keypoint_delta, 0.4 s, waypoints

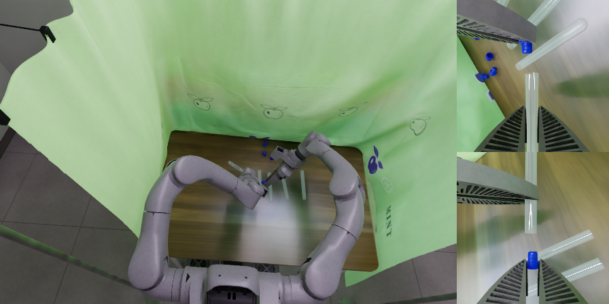R 187 1258 599, -52 83 -18, 34 39 86, 16. L 85 1232 640, 2 77 64, -53 55 -65, 17. Camera 1334, 0 85 53, 100 0 0

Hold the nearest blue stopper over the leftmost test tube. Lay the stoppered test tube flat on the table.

R498499501503505513492493485 L502496502511489514493508491
